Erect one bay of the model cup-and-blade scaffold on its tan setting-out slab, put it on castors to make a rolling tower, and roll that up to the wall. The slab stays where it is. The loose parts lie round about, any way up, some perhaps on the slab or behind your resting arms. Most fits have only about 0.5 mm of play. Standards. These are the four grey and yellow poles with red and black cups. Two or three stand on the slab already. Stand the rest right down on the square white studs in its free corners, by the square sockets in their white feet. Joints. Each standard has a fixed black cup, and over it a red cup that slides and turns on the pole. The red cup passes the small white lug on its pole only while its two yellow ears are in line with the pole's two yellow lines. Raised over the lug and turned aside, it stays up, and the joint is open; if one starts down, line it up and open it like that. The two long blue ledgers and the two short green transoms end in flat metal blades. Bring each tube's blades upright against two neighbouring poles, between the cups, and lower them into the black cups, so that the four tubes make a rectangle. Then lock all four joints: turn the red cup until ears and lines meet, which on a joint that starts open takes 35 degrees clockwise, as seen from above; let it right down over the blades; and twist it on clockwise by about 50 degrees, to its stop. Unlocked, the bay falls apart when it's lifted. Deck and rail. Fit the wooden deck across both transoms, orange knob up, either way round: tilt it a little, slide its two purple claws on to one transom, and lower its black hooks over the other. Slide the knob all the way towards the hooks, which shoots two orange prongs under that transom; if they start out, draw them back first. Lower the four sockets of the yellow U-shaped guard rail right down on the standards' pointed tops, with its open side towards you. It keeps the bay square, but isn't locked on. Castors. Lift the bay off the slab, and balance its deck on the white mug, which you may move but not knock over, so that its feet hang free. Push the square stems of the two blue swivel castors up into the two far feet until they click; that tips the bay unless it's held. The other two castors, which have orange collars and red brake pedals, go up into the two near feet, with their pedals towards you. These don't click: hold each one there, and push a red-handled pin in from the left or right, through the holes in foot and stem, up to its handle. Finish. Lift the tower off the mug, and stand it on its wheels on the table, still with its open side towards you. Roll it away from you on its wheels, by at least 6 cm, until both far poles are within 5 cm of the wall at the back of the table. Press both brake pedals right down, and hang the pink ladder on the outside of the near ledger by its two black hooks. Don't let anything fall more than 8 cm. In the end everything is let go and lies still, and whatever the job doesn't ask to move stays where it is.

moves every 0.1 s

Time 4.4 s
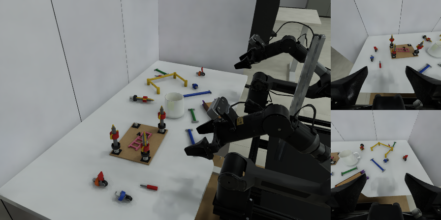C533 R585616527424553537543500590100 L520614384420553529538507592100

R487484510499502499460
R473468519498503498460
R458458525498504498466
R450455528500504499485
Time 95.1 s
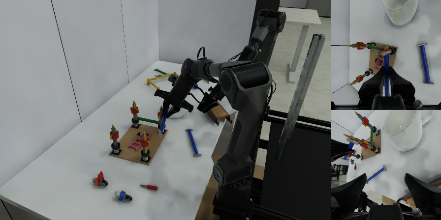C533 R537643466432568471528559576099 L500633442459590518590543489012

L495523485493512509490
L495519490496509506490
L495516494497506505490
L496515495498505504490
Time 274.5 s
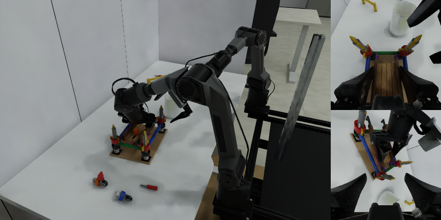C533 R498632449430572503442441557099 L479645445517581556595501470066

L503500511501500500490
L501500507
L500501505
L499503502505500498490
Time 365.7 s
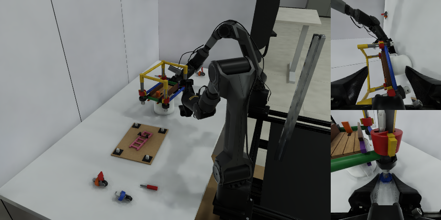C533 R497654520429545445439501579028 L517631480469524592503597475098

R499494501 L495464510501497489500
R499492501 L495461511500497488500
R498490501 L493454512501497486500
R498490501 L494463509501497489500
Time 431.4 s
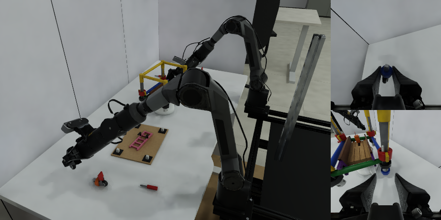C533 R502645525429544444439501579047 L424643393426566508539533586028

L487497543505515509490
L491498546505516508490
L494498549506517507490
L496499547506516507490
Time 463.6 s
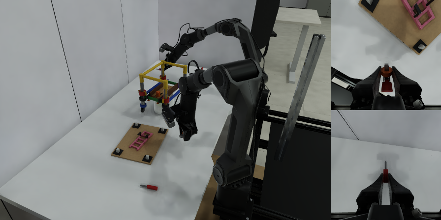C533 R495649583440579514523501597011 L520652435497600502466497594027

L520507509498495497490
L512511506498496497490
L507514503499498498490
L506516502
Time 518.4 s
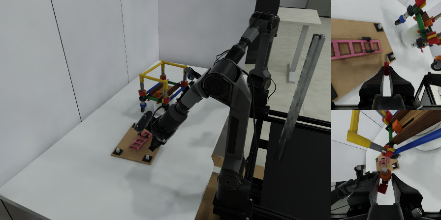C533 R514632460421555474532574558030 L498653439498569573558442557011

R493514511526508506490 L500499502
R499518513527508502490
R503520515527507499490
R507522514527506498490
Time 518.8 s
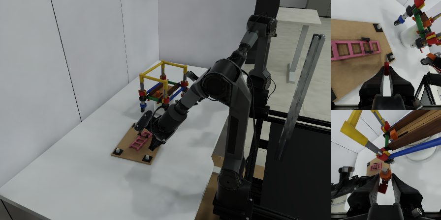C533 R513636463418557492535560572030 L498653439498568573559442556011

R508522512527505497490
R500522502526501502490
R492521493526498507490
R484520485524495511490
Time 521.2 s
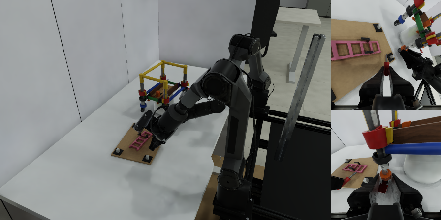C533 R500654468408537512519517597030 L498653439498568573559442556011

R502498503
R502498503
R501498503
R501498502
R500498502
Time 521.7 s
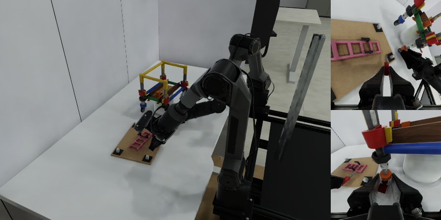C533 R501654469408537512519517597030 L498653439498568573559442556011

R500498502
hold
hold
hold
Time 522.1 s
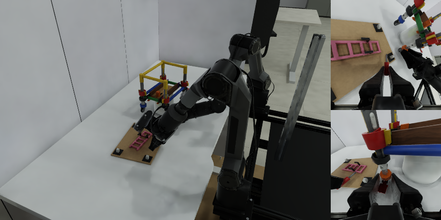C533 R501654469407536512519516597030 L498653439498568573559442556011

hold
hold
R500499500
R499499501
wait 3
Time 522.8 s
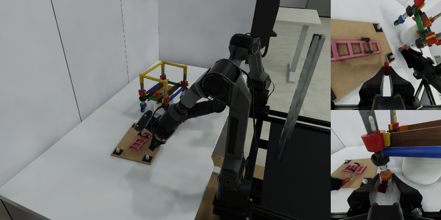C533 R501654469407535512519517597030 L498653439498568573559442556011

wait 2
R500498500
R500496500
R500494500
R501494500
R501497500
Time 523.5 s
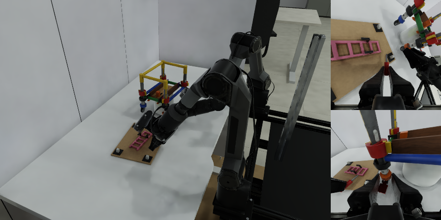C533 R500651469407534512519517597030 L498653439498568573559442556011

hold
R501503501
R501503501
R501503501
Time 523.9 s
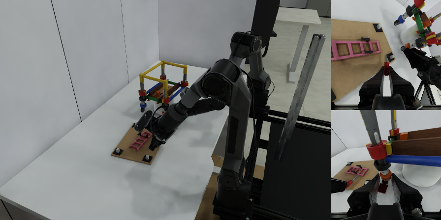C533 R500651469407535512519517597030 L498653439498568573559442556011

R501503501
hold
hold
hold
R500498500
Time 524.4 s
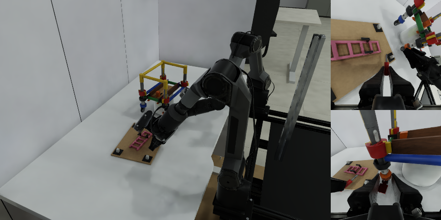C533 R500651469407535512519517597030 L498653439498568573559442556011

R500495500
R500493500
R500491500
R500493499
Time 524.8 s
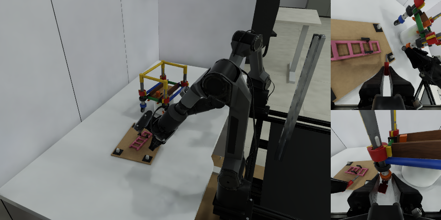C533 R501649469407536512519516597030 L498653439498568573559442556011

R500496499
R500498499
R499498499
R499498499
R499498499
R499498499
R500498499
R500498499
R500498499
hold
L500487492500502501490
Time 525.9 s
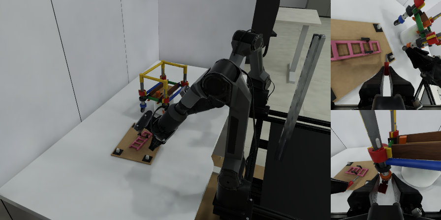C533 R501649469407536512519516597030 L498653439498568573559442556011

R500498499 L499475484500504502490
R500498499 L499471482500505502490
R500498499 L500476490499512505490
L500481498498517508490
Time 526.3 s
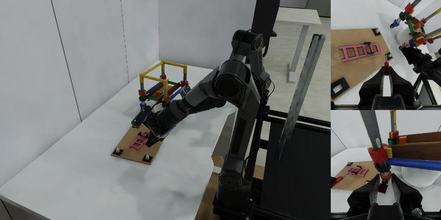C533 R501649469407536512519516597030 L497646435500568573563443553011

L499484503498521511490
L499487505498521511490
L500490507498522511490
L500493508498523511490
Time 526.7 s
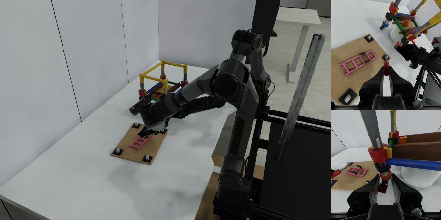C533 R501649469408536512519516597030 L495641437508570571582455536011

L499494508498523511490
L499495508497523511490
L499495508497522511490
L499496509497522511490
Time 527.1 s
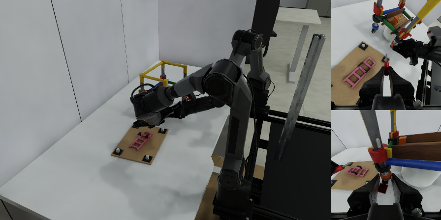C533 R501648469408536512519516597030 L493639441516573567593467515011

L499496509497523511490
L499497509497523511490
L499497508497522511490
L499498508497522511490
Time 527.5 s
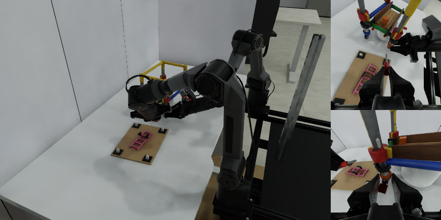C533 R501648469407536512519516597030 L492637445522577561597479492011

L498498509497522511490
L498499509497522511490
L498500510497522511490
L499501510497522511490
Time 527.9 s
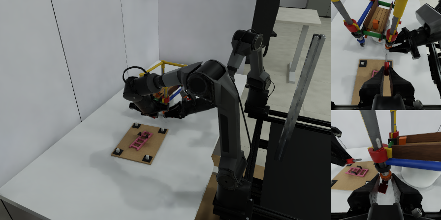C533 R501648469407536512519516597030 L491637449525581553594491468011

L501507511497519510490
L503511511498515508490
L503514511498511506490
L501511508499507505490
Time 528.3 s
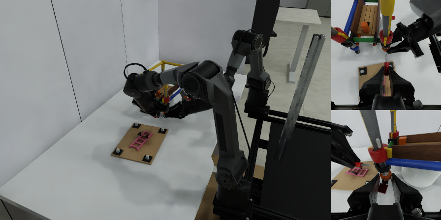C533 R501648469407536512519516597030 L492639453528583548588497453011

L500508507499503504490
L500506506
L500505507
L501505506
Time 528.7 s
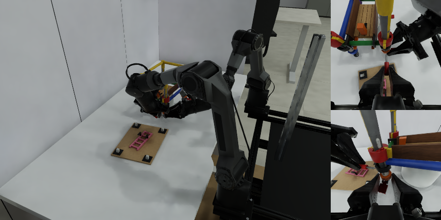C533 R501648469407536512519516597030 L493641455528584547587499450011

L501506506
L501505506
L500505504
L499503502
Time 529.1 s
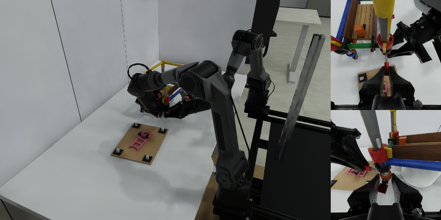C533 R501648469407536512519516597030 L494643458527584546586500450011

L499502500
L498502500
L498502500
L499502500
hold
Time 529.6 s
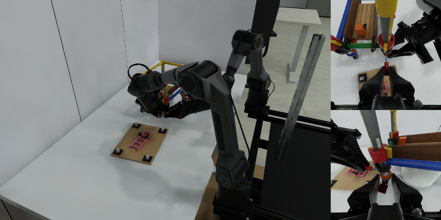C533 R501648469407536512519516597030 L494643458527584547587500450011

hold
hold
hold
hold
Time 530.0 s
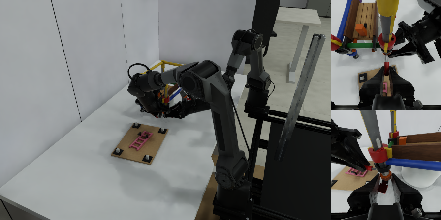C533 R501648469407536512519516597030 L494643458526585546587500451011

L500500499499501500490
L501500501
L503500502
L503499504
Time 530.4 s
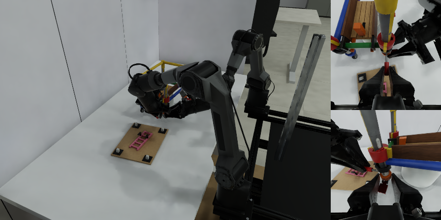C533 R501648469407536512519516597030 L494644458527585545587499450011

L503498505
L501498504
L499498503
L499498503
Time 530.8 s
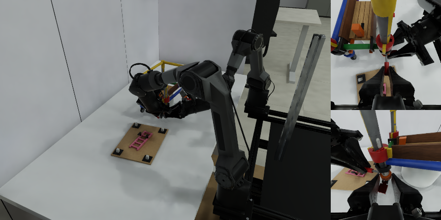C533 R501648469407536512519516597030 L495644458527585545587499450011

L499498503
L499498503
L499498503
L499498503
L500498503
L500498502
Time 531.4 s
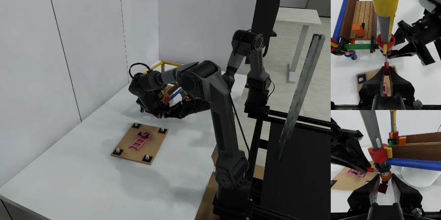C533 R501648470408536513520517597030 L494644459527585545587499450011

L501498502
L501498501
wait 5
L499499499
L498499497
L498499496
L497498496
L497498496
L497498496
L498499496
L498499496
L498499496
L498499496
L498499495
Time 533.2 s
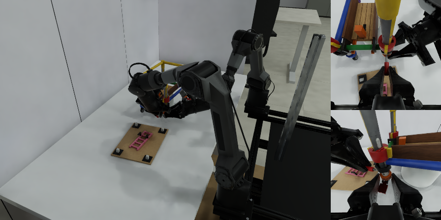C533 R501648470407536513520517597030 L494643459527585546587499450011

L499500496
L499500497
L499501498
L500501498
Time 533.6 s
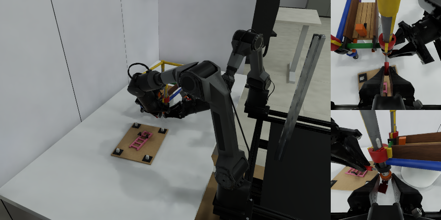C533 R501648470407536513520517597030 L494643458527585546587499451011

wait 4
L501501500
L502501502
L503501502
L503501503
L503501503
L502501502
L501501502
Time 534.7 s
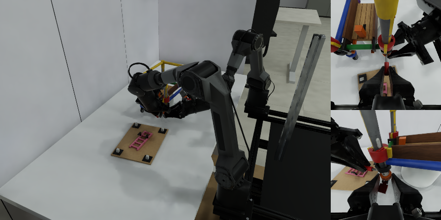C533 R501648470407536513520517597030 L494643459527585546587499450011

L501501502
hold
hold
hold
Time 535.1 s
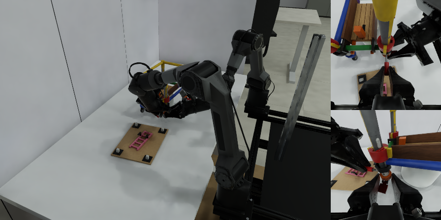C533 R501648470407536513520517597030 L495643459527585545587499450011

hold
L499501502
L500501502
L501500504
L501500505
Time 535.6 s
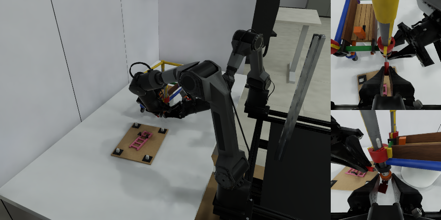C533 R501648470407536513520517597030 L495643459527585545587499450011

L502500505
L502500506
L502501504
L501501503
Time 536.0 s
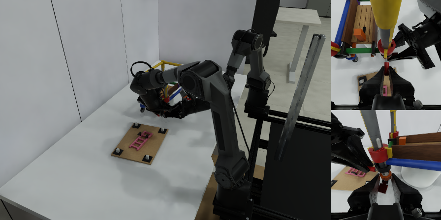C533 R501648470407536513520517597030 L495643460526585545587500450011

L500501502
L500501502
L500501502
hold
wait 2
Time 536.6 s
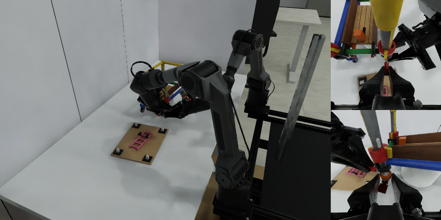C533 R501648470407536513520517597030 L495643461526585545587500450011

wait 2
L500500500500500500514
L500500500500500500510
L500500500500499500506
hold
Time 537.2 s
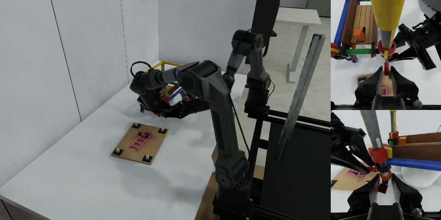C533 R501648470407536513519517597030 L495643461527585545587499450020

hold
hold
L495500491
L490500483
L491500484
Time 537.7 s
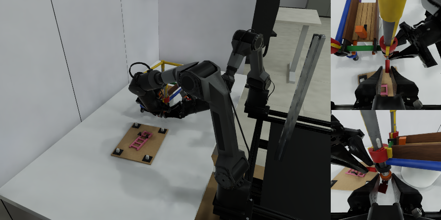C533 R501648470407536513519517597030 L493644459526585546587500451020

L493502483
L496504484
L499503487500502499495
L501501492500501499495
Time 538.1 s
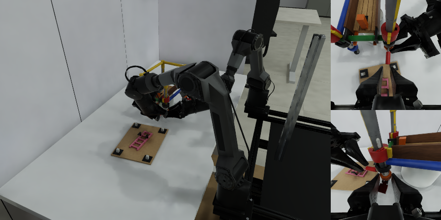C533 R501648470407536513519517597030 L491645456525586545587500451018

L503499495500501498491
L504499496500501498492
L504499496500501498494
L504499497500501499495
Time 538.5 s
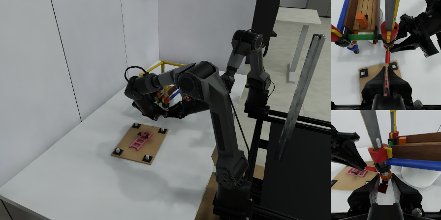C533 R501648470407536513519517597030 L491645455526585545587500451003

L504499497500501499495
L502499498
hold
hold
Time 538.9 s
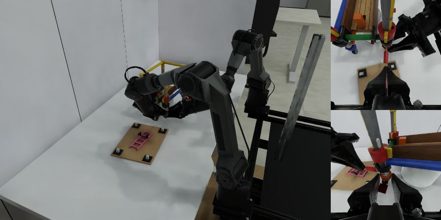C533 R501648470407536513519517597030 L492645454527585545587499450000

L502499503500500500505
L504499507
L504500508
L506499510
L503499509
L502500509
